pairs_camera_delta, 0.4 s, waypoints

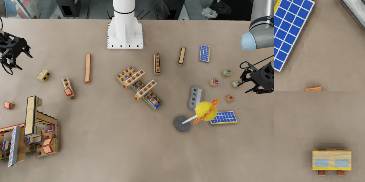R -599 -151 682, -6 43 90, -29 85 -43, 82. L 547 -16 645, -5 43 90, -52 -78 34, 43. Camera 697, 5 -43 -90

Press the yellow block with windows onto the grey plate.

R: position x=-7 y=+0 z=+3 rotation rx=-0.1 ry=+0.7 rz=+1.4 grip=-1 | L: position x=+0 y=+0 z=+0 grip=-1
